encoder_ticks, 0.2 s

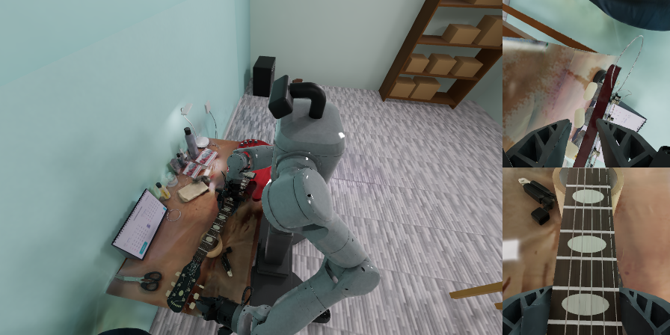R joints -106 -74 67 -117 -38 32 64, 250 17 72, 15 59 -79, 98 -22 2, 50. L joints 133 -82 -123 -94 -132 42 9, 254 373 67, 91 -17 -37, 41 41 82, 22. Camera 57 436 902, 11 -65 -75, -98 -17 0
837,1202,2808,715,1610,2412,2777,50,3556,1121,652,983,545,2526,2150,22

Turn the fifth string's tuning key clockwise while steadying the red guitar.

837,1202,2808,715,1611,2412,2777,9,3556,1125,661,987,541,2522,2151,22
